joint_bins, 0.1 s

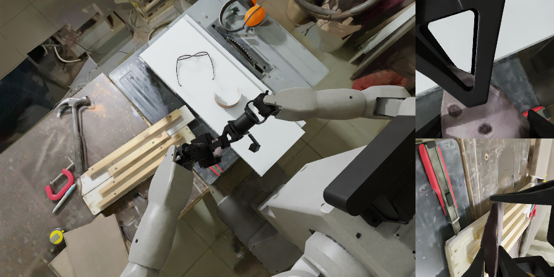R joints -7 -39 42 116 51 34 39, 378 37 140, 7 83 -55, 13 54 83, 11. L joints 46 56 -77 -115 11 21 56, 380 70 130, -18 -54 -82, -92 38 -4, 67. Camera 280 203 1152, 14 -13 -98, -68 -73 0

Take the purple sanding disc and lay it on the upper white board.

128 128 128 128 128 128 128 0 128 128 128 128 128 128 128 92
